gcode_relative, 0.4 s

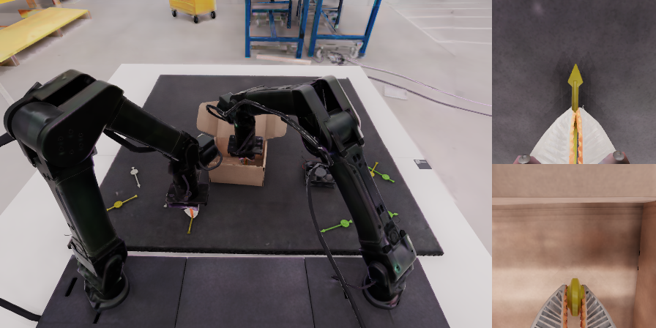R 400 -2 45, 17 -3 -98, -11 -99 1, 10. L 217 148 20, -1 0 -100, -3 -100 0, 2. Camera -220 2 629, 72 0 -69, 0 -100 0

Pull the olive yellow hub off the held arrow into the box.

T1 G91 G1 X1.1 Y0.8 Z1.0 A0.5 B0.0 C0.0 S22.3
T2 G91 G1 X-0.1 Y0.0 Z1.0 A0.1 B-0.1 C0.0 S20.5
